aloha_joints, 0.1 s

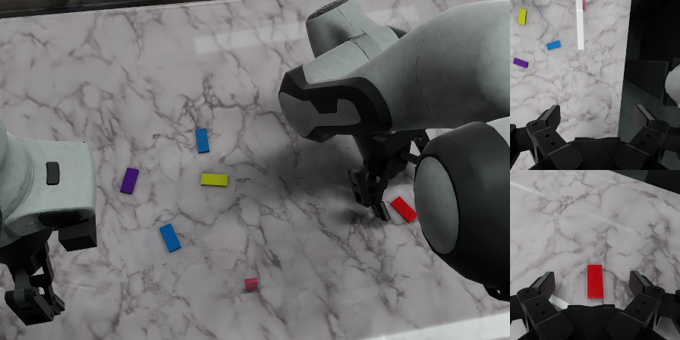R joints -1 39 6 -106 -21 103 122, 460 -256 27, -60 -34 -72, -51 86 1, 85. L joints -29 -42 25 -152 15 110 27, 329 213 298, -6 -3 -100, -100 -5 6, 85. Camera 111 25 945, 42 -5 -91, -12 -99 0
[-0.500, -0.725, 0.440, -2.657, 0.264, 1.914, 0.474, 1.00, -0.025, 0.686, 0.104, -1.852, -0.371, 1.795, 2.122, 1.00]

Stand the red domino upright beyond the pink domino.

[-0.489, -0.760, 0.444, -2.681, 0.290, 1.900, 0.514, 1.00, -0.010, 0.704, 0.095, -1.833, -0.387, 1.778, 2.134, 1.00]
